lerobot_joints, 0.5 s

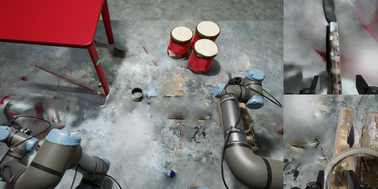R joints -101 -103 -92 -77 90 -21, 534 -543 212, 0 0 -100, 17 -99 0, 40. L joints -18 -96 -122 -34 84 21, 316 762 126, 22 26 -94, 77 -64 1, 60. Camera -4 -2 1260, 50 2 -87, 2 -100 -1
{"right_j1.pos": -100.8, "right_j2.pos": -102.9, "right_j3.pos": -92.1, "right_j4.pos": -76.5, "right_j5.pos": 90.0, "right_j6.pos": -20.8, "right_grip.pos": 46, "left_j1.pos": -17.8, "left_j2.pos": -96.4, "left_j3.pos": -122.0, "left_j4.pos": -34.2, "left_j5.pos": 83.6, "left_j6.pos": 21.0, "left_grip.pos": 68}

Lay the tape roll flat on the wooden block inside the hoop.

{"right_j1.pos": -85.6, "right_j2.pos": -102.6, "right_j3.pos": -93.6, "right_j4.pos": -75.0, "right_j5.pos": 90.5, "right_j6.pos": -5.6, "right_grip.pos": 45, "left_j1.pos": -17.8, "left_j2.pos": -96.4, "left_j3.pos": -122.0, "left_j4.pos": -34.2, "left_j5.pos": 83.6, "left_j6.pos": 21.0, "left_grip.pos": 69}
